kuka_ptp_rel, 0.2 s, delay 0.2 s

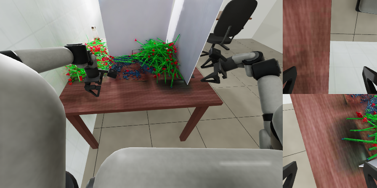R joints -4 36 22 -121 -11 21 -94, 554 -257 248, 36 62 -70, 93 -25 26, 89. L joints -59 64 -60 -105 -4 37 -74, 496 285 185, -1 0 -100, -99 -13 1, 89. Torso joints 600. Base. Camera 61 59 594, 70 0 -72, 1 -100 0

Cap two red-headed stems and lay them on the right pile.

R: PTP_REL {A1 -5.04, A2 -3.80, A3 -11.25, A4 2.34, A5 -4.22, A6 6.47, A7 -0.16}
L: GRIP(89.1)
